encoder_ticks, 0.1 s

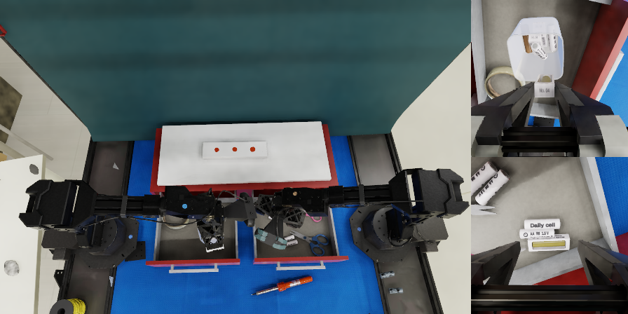R joints -7 7 22 2 58 -75, 45 -101 83, -1 5 -100, 40 91 4, 61. L joints 1 4 7 -2 82 -10, -4 105 176, -2 6 -100, -98 -20 1, 19. Camera -158 30 1012, 41 0 -91, -2 -100 0
1964,2132,2297,2065,2706,1200,61,2054,2098,2130,2029,2980,1932,19

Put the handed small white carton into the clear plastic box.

1959,2146,2313,2068,2700,1188,61,2060,2106,2147,2029,2980,1926,5
